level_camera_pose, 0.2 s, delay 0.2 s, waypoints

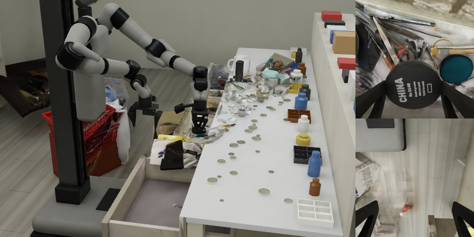R -138 812 1846, -4 100 0, 98 4 -22, 89. L 92 857 1920, -3 100 -1, -1 1 100, 63. Camera 775, 0 39 92, 100 0 0
R466703711496600500598504478089 L523714730497600499499501600063

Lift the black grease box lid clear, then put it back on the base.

L523714731497600500497500600057
